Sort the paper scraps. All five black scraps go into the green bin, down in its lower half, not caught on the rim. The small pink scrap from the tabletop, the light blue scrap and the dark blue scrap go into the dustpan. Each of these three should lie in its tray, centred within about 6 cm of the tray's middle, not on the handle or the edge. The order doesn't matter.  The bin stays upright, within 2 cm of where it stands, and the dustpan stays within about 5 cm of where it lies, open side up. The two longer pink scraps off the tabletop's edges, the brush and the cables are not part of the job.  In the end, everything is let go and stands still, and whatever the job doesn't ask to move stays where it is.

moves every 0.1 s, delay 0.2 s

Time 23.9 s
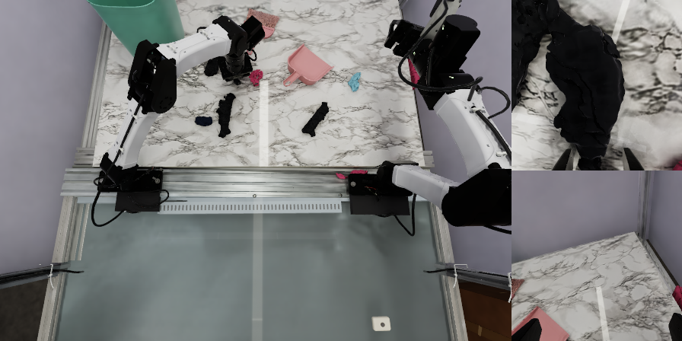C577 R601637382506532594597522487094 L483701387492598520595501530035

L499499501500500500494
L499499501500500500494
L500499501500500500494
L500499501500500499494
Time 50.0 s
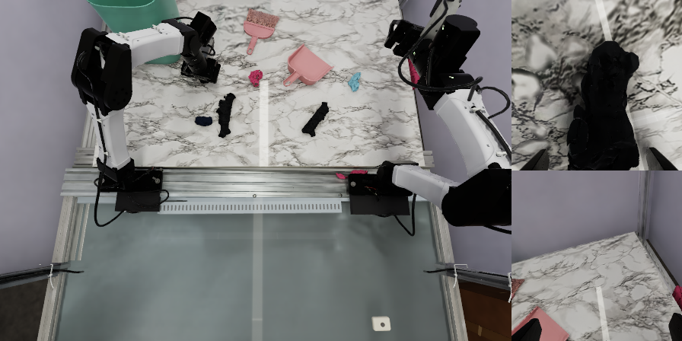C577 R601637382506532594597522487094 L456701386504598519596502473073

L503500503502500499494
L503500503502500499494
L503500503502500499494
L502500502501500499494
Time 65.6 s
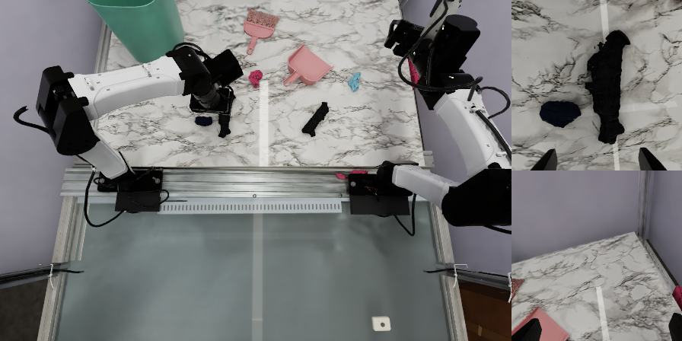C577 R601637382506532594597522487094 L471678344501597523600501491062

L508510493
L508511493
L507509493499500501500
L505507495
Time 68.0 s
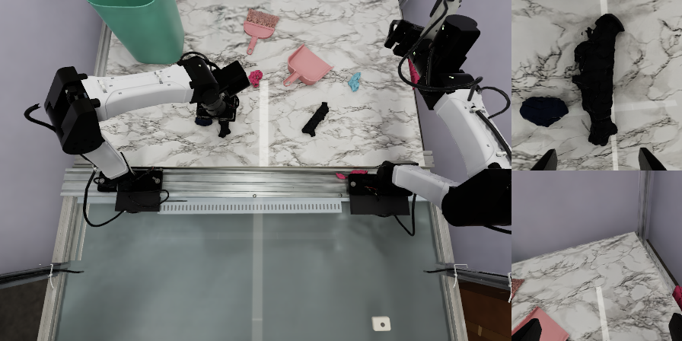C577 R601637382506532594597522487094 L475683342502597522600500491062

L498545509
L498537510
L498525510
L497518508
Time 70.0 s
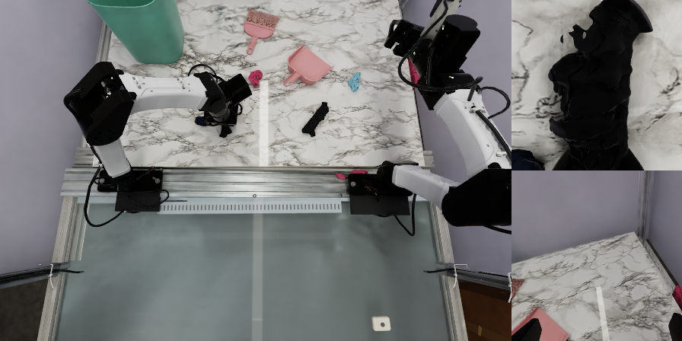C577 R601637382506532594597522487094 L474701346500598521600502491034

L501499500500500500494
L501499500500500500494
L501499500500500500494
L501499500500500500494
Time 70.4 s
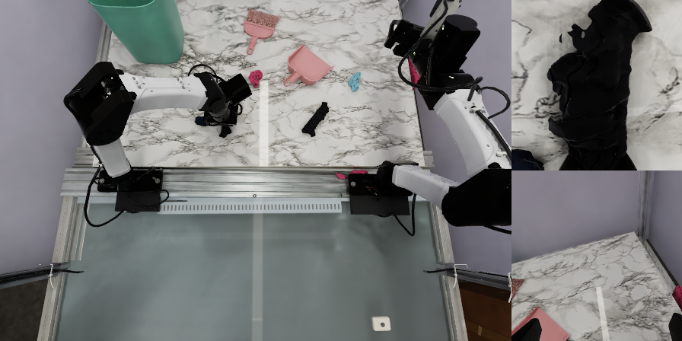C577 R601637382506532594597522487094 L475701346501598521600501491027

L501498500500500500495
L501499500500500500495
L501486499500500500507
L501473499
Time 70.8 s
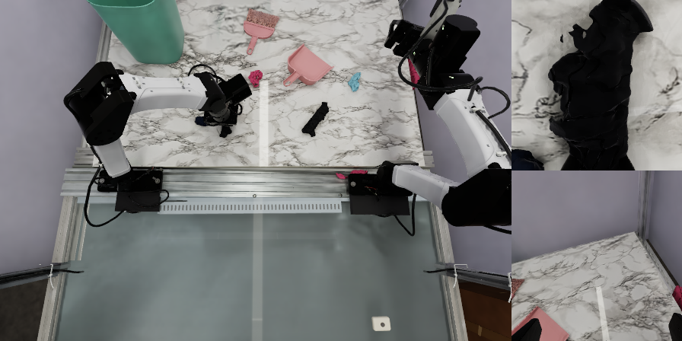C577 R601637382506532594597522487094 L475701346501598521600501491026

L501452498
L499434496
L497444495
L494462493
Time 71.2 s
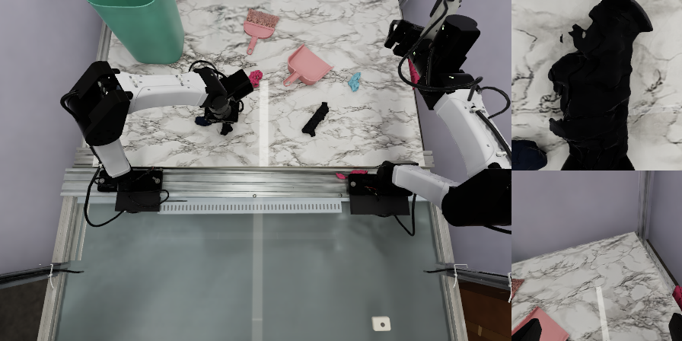C577 R601637382506532594597522487094 L476695346501598521600501491026

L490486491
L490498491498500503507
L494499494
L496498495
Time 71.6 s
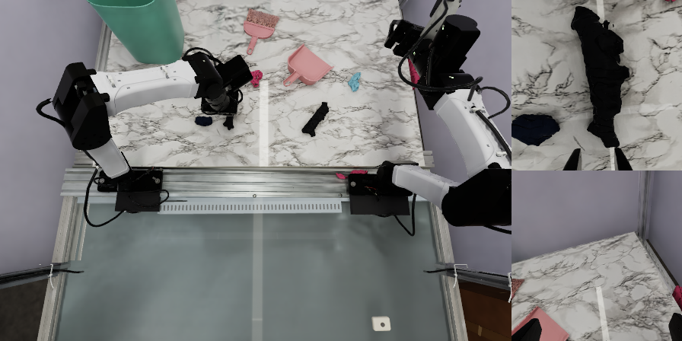C577 R601637382506532594597522487094 L476684346502597523600500491023

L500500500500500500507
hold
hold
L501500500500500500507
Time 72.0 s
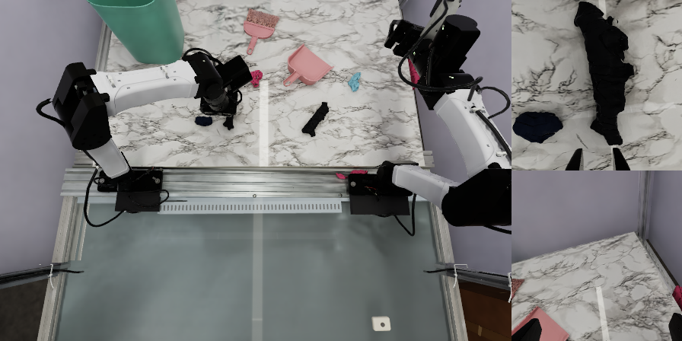C577 R601637382506532594597522487094 L476684346501598522600500491020

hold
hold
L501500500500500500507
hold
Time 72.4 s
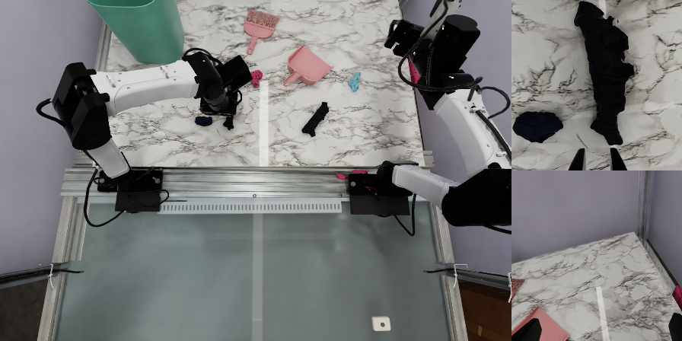C577 R601637382506532594597522487094 L476684346501598522600501491017

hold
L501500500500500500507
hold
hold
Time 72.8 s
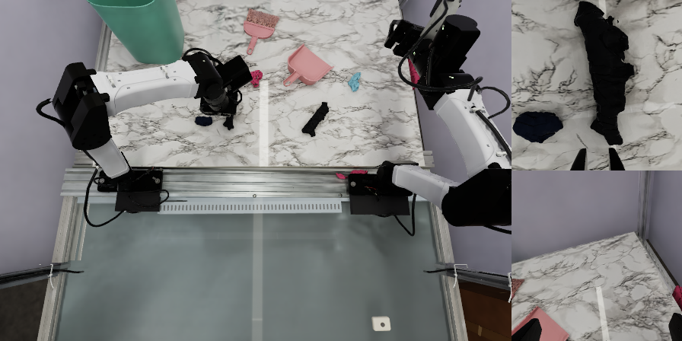C577 R601637382506532594597522487094 L476684346501598522600501491015

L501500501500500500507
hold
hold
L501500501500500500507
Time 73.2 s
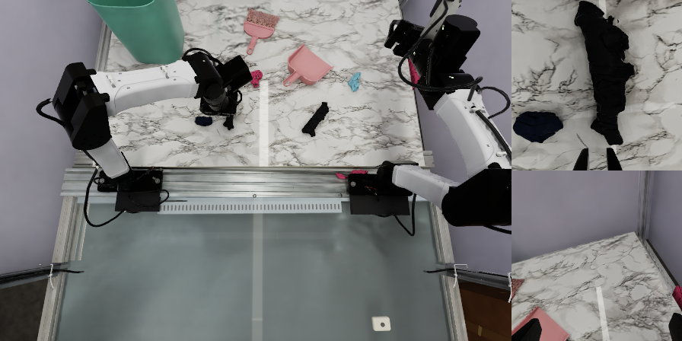C577 R601637382506532594597522487094 L476684346501598522600501491010

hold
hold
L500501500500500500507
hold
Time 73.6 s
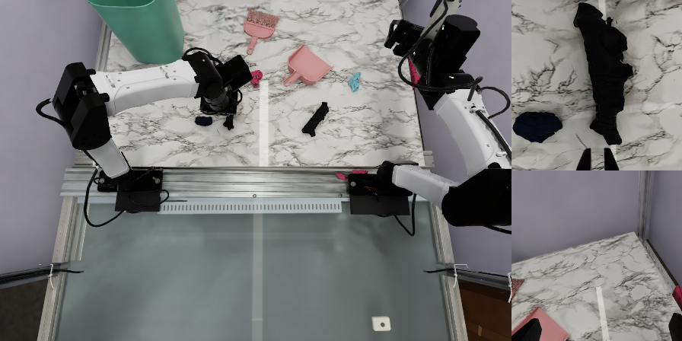C577 R601637382506532594597522487094 L476683346502598522600500491008

hold
L500501500500500500507
hold
hold
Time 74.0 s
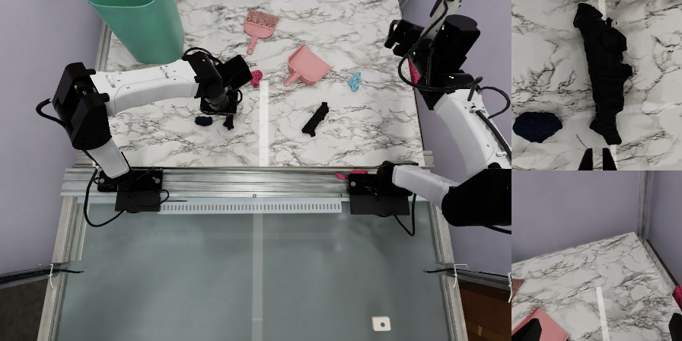C577 R601637382506532594597522487094 L476683346502598522600500491005

L500501500500500500507
hold
hold
L499501500500500500507
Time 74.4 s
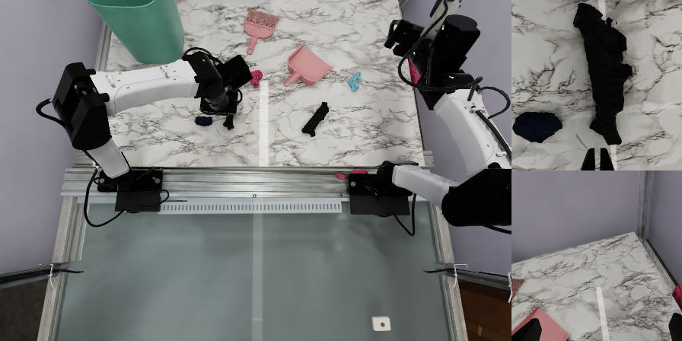C577 R601637382506532594597522487094 L476683346502598522600500491001

hold
hold
L499501499
L502503501500498500540
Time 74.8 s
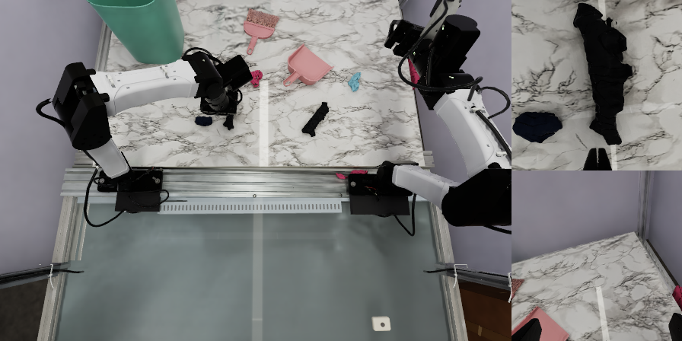C577 R601637382506532594597522487094 L476683346502598522600500491000

L505505504500496501540
L508510507500494501540
L511513511500492500522
L513516514501491499517
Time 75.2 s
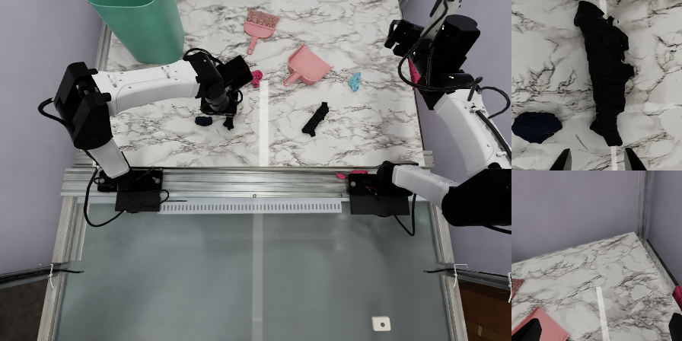C577 R601637382506532594597522487094 L476686346500598521600502493045

L514519516502491498506
L513522516503493497500
L510524516503495497500
L507520515504496496500
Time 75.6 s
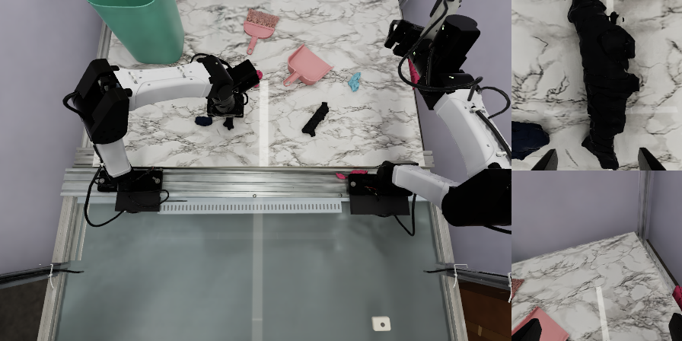C577 R601637382506532594597522487094 L479693348496598519600504499061

L503519513503497497500
L500515511502497498500
L499512510502497499500
L499507509502497499495
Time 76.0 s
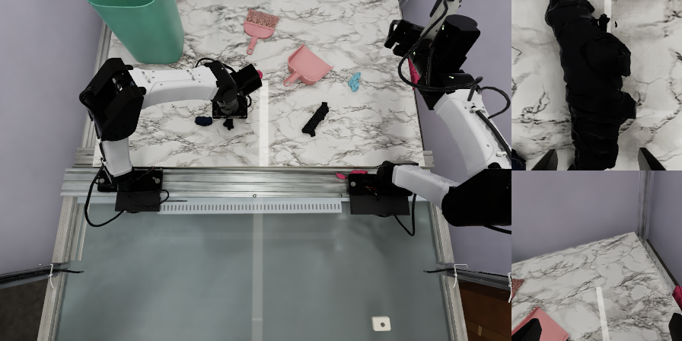C577 R601637382506532594597522487094 L481699350498598520600502500061

L498505507502497499495
L497503506502497500494
L496503505501497500494
L496503505501498500494
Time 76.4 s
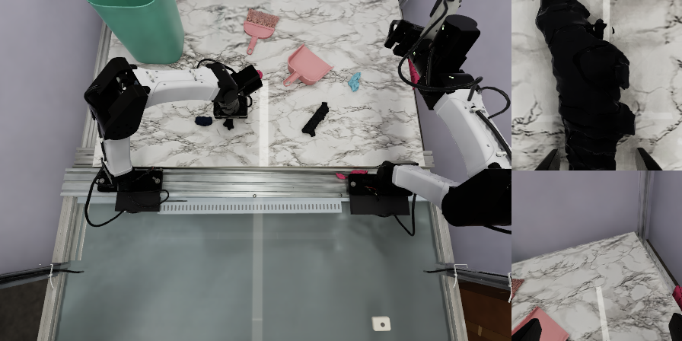C577 R601637382506532594597522487094 L481700351499598521600501500056

L496503505501498500494
L496502504501498501494
L497501504501498501494
L498500503501499501494
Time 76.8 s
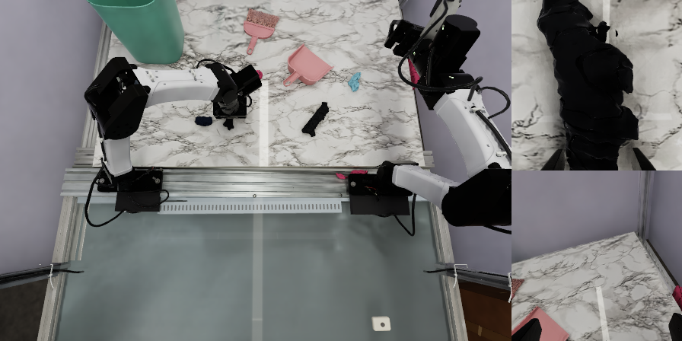C577 R601637382506532594597522487094 L481700352499598521600500501047

L499500502501500500494
L499499502501500500494
L500499501501500500494
L500499500501500500494
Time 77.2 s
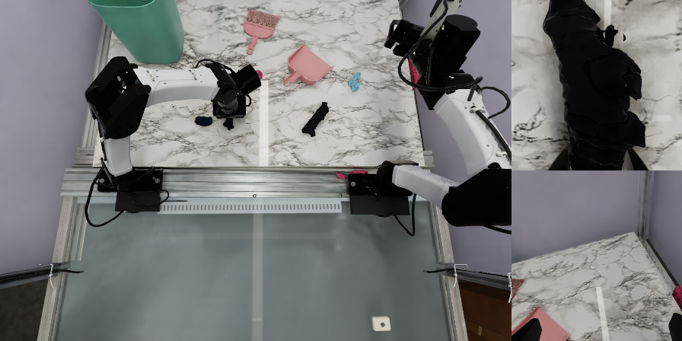C577 R601637382506532594597522487094 L481701352499598521600501502039

L500499500500500500494
L500499500500500500494
L500499499500500500494
L500499499500500500494
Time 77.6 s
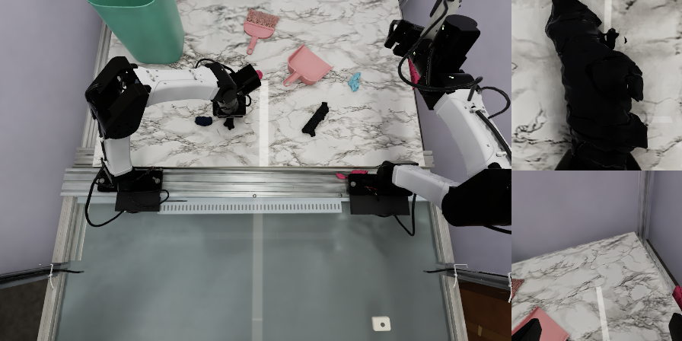C577 R601637382506532594597522487094 L480701352499598522600501502031

L500499499500500500494
L500499499500500500494
L500499499500500500494
L500499499500500500494
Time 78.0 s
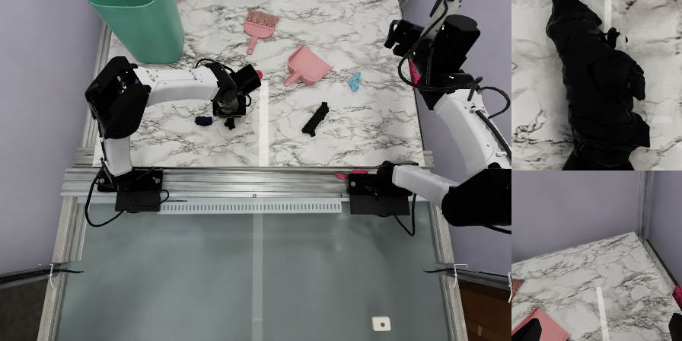C577 R601637382506532594597522487094 L480701352499598522600501503025

L500499499500500500495
L500499499500500500495
L500487499500501500507
L500474498
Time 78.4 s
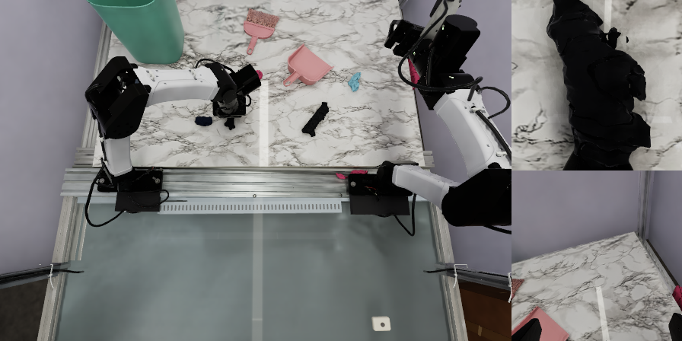C577 R601637382506532594597522487094 L480701352499598522600501503024

L501452497
L503430498
L505436499502501497500
L502455498
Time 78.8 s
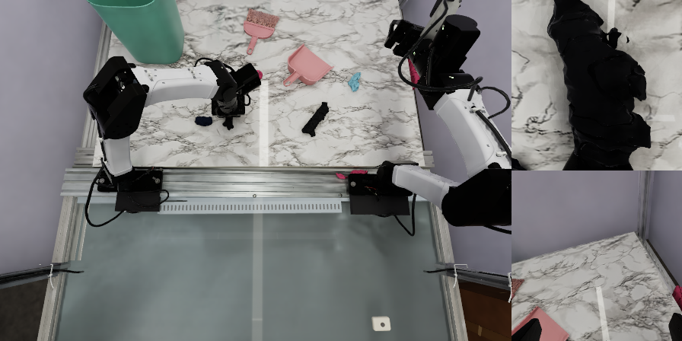C577 R601637382506532594597522487094 L480694352497598521600502503024

L496481494
L496494494498501503500
L499495497
L501495498
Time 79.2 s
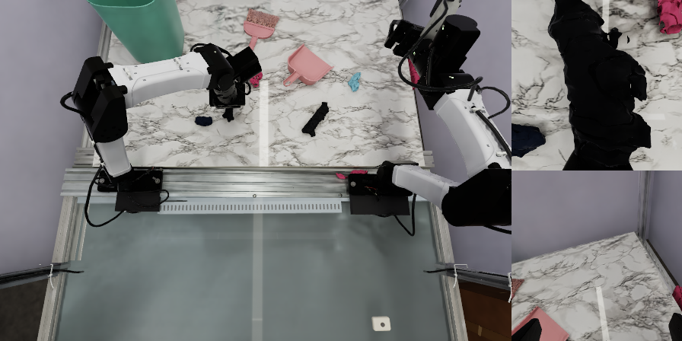C577 R601637382506532594597522487094 L480684352499597522600500503024

L503495500
L504495501
L503497501
hold
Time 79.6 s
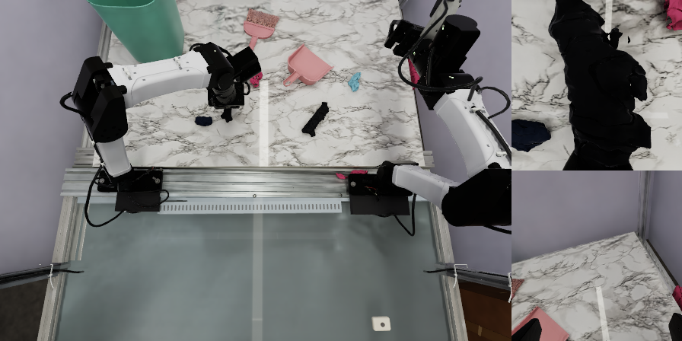C577 R601637382506532594597522487094 L480683352498598522600501503024

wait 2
L498487504501504499500
L496473508501508498500
L492452514503514496500
L488435518505519494500
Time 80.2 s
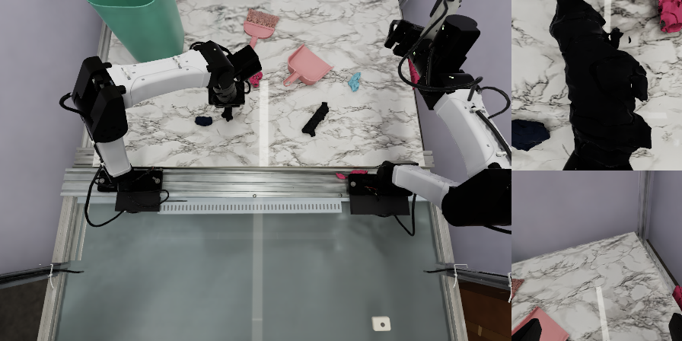C577 R601637382506532594597522487094 L480682352499598522600501501024

L479425521506522493500
L475423520506524494500
L469431521506525497500
L465440523507526500500
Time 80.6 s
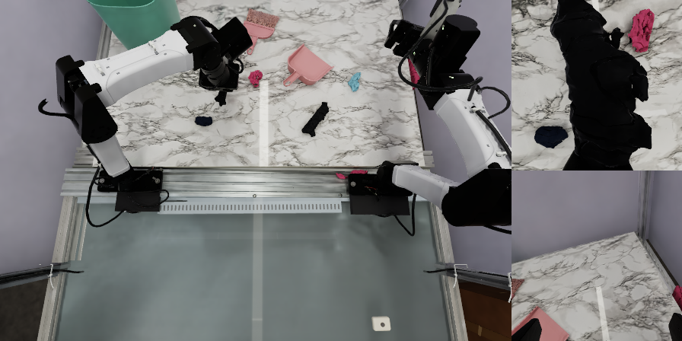C577 R601637382506532594597522487094 L476661360508595529599496485024

L460450528508525502500
L457455531509525503500
L461462530509523503500
L465467526509521503500
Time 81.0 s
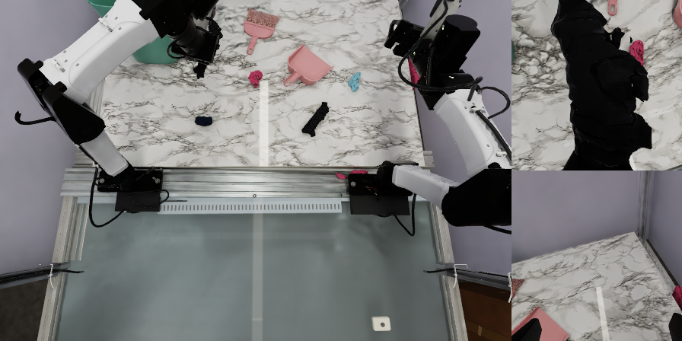C577 R601637382506532594597522487094 L467646369513593534595498469024

L470471523509519503500
L482478514507515501500
L481478515507514501500
L478478517508513501500
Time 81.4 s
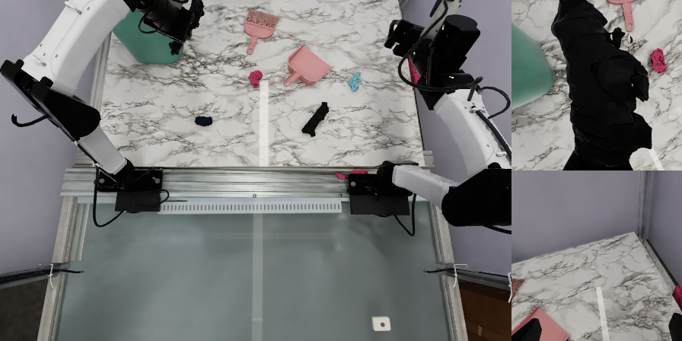C577 R601637382506532594597522487094 L453637379513591541589508454024

L472474522509513502500
L478479518508511501500
L479479518508512501500
L478482518508513502500
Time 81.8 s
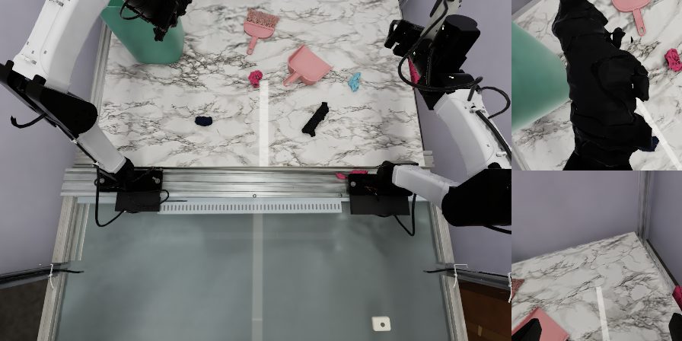C577 R601637382506532594597522487094 L444631385512588546584515449024

L472479522509513503500
L479483519508510502500
L480484520508511502500
L480487522508512503500
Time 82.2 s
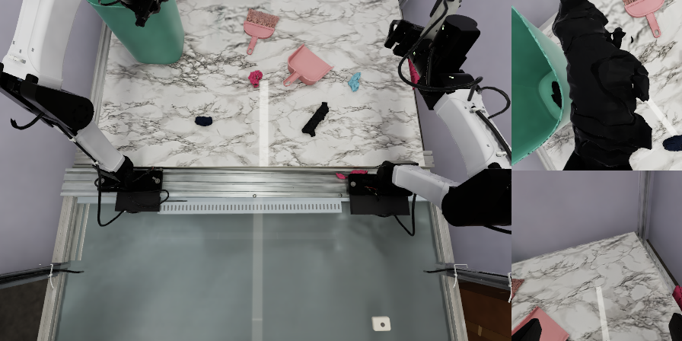C577 R601637382506532594597522487094 L435626390512585552580523444024

L473485527509513504500
L479489523507510503500
L482491527508511502500
L483493531508512502500
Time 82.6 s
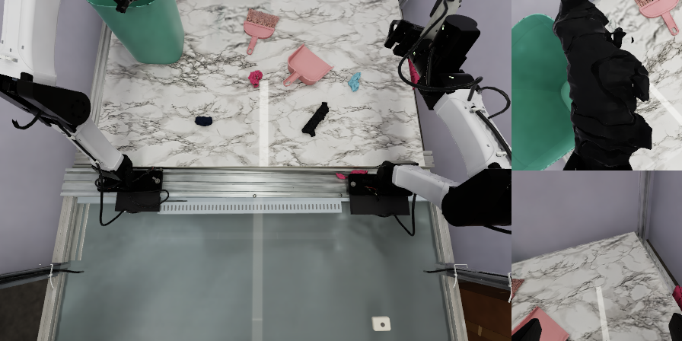C577 R601637382506532594597522487094 L425622395510582556574531441024

L478492538509513502500
L483493534508511501500
L489501536507511500500
L494509538506511499500
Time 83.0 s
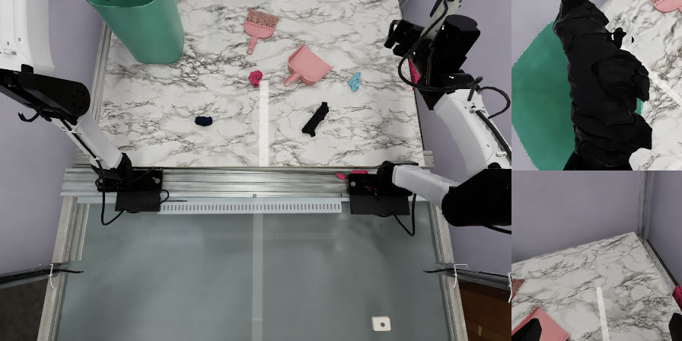C577 R601637382506532594597522487094 L419621401510580559569536438023

L492512546506511498500
L493509539506508498500
L495514537504508497500
L497519532503508497500
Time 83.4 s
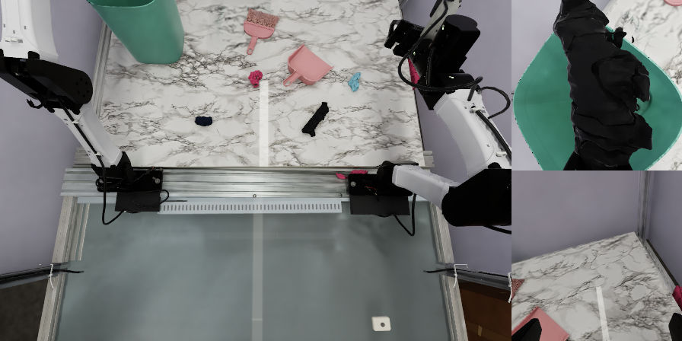C577 R601637382506532594597522487094 L414624410512580559564539434023

L496523536502509496500
L496520531502507496500
L495524528500507496500
L496528524499507497500
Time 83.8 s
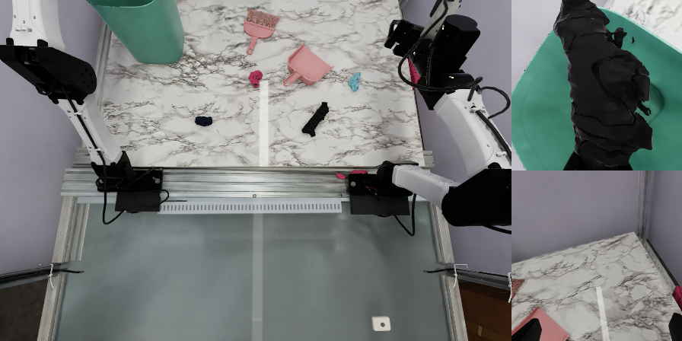C577 R601637382506532594597522487094 L412632417514582556561538430023

L495531524498507497500
L496525520499506497500
L498530518497506497500
L500533514495505497500
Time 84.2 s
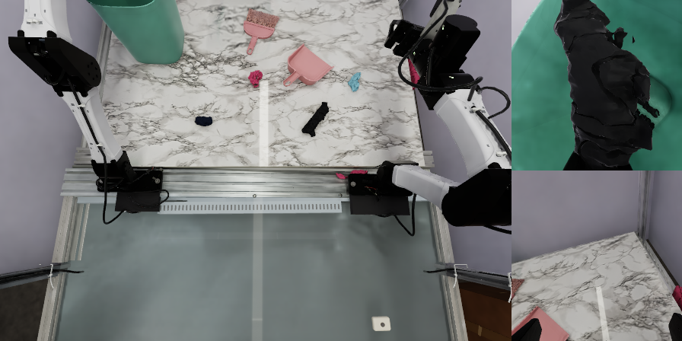C577 R601637382506532594597522487094 L409643423515585550558534426023

L501536514494505497500
L500544508490503499500
L499549502487500502500
L498544498488499503500
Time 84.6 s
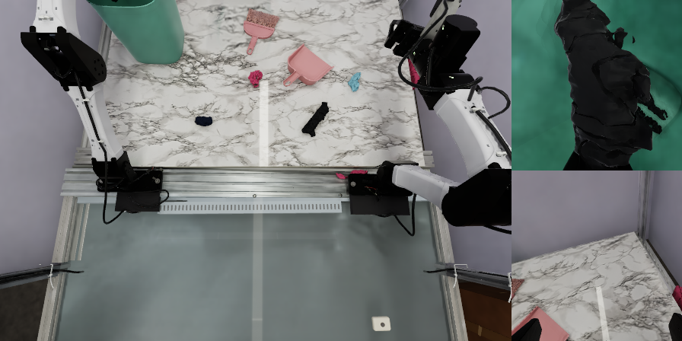C577 R601637382506532594597522487094 L408653427515588544556529423023

L496542496488495506500
L495540495489493508500
L496539495489492507500
L498540494489492506500
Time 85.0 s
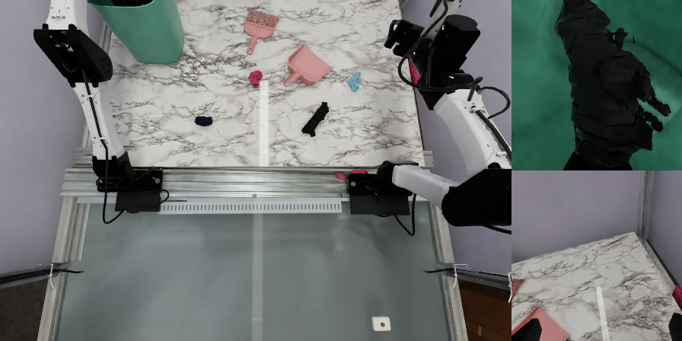C577 R601637382506532594597522487094 L405664425507594535557524421023

L498537494490493505500
L498532494491494504500
L499528495492495502500
L501526495493495501500
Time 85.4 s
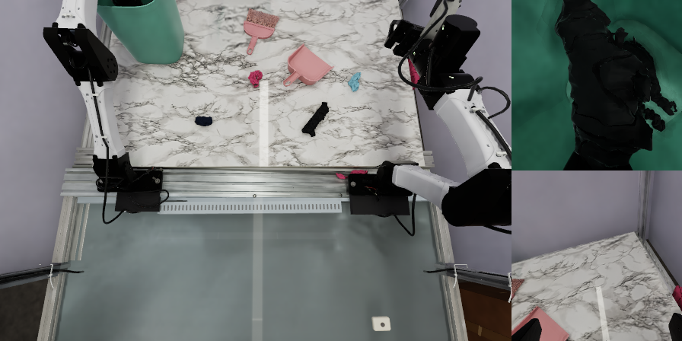C577 R601637382506532594597522487094 L404672424499596527560522423023

L501522496494496501500
L502517498496496501500
L503517497496497500500
L503519498496497500500
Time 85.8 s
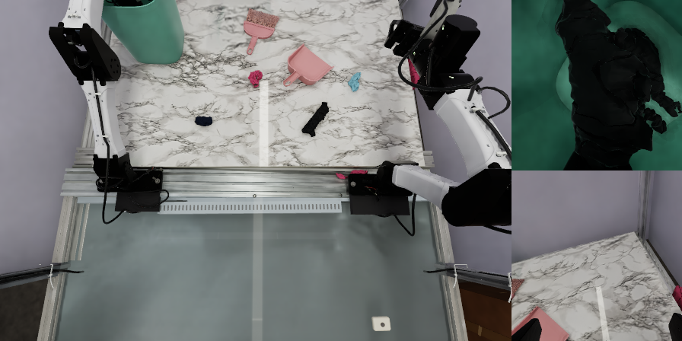C577 R601637382506532594597522487094 L404677423495597522561520424023

L503517498496497500500
L503516498496498499523
L503515498497498499523
L504510499498499498516
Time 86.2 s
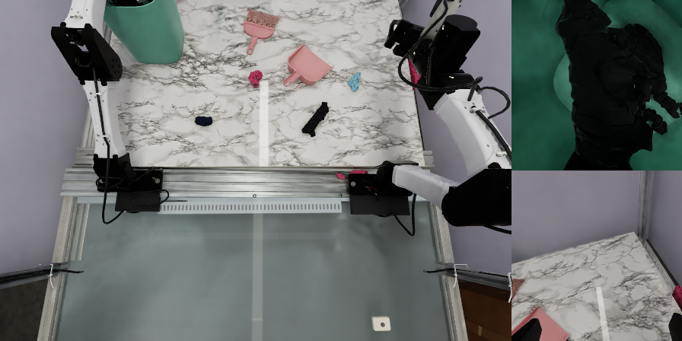C577 R601637382506532594597522487094 L403679423493598520562520425030

L503507500
L504506499
L504506499
L503505499
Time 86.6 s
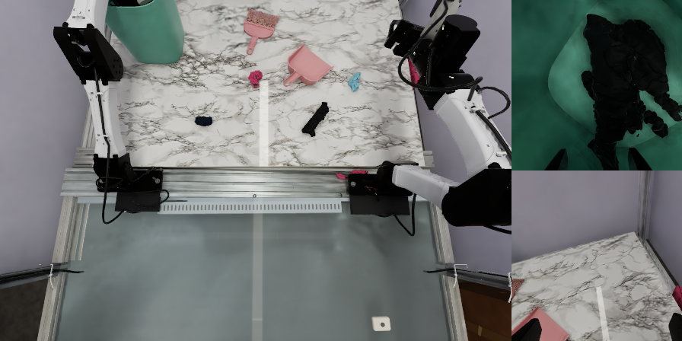C577 R601637382506532594597522487094 L403681422493598519563519425045

L503505500
L502504500
L502504500
L502502501
